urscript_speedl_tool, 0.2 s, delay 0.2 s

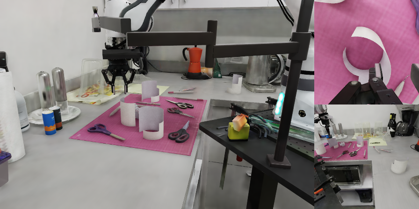R -150 270 940, 0 100 -2, -99 0 -17, 40. Camera 413, 0 33 95, 100 0 0

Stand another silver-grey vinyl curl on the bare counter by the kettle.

speedl(in_tool([0.000, -0.001, 0.002, 0.00, 0.00, 0.00]), a=5)
rq_move(137)
